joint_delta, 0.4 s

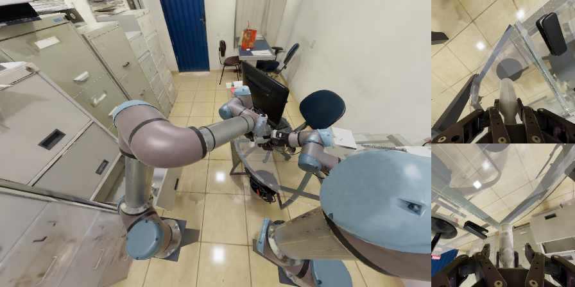R joints 67 -82 129 -144 -41 -78, 545 -168 159, 38 67 -64, -87 50 1, 69. L joints 51 -57 79 -116 -114 80, 571 -122 157, -21 -37 -91, 87 -49 0, 36. Camera 57 26 771, 58 12 -80, 13 -99 -5

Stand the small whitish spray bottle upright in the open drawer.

R419381472738507376518 L500500500500500500464
